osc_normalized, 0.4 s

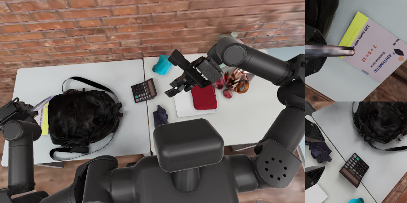R 378 -36 292, 12 45 -88, 80 -57 -18, 49. L 368 640 187, 36 18 -92, 74 54 40, 23. Camera 22 79 1102, 35 -3 -94, -9 -100 0

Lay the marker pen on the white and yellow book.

[0.000, -0.003, 0.003, -0.003, -0.002, 0.000, 0.08, -0.047, 0.301, -0.174, -0.010, 0.059, 0.174, 1.00]
